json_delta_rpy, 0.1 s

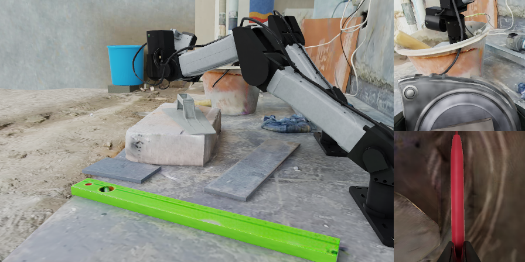R 262 -657 51, -8 -27 -96, -40 -87 28, 7. L 411 -274 212, -40 -92 -2, -91 40 -15, 67. Camera 247 797 305, 14 -95 -27, -99 -14 0

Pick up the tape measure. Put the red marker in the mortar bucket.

{"right": {"grip": 0.00}, "left": {"position": {"x": -0.1, "y": 0.1, "z": -0.3}, "rotation": {"roll": 0.1, "pitch": 0.2, "yaw": 0.0}, "grip": 0.27}}
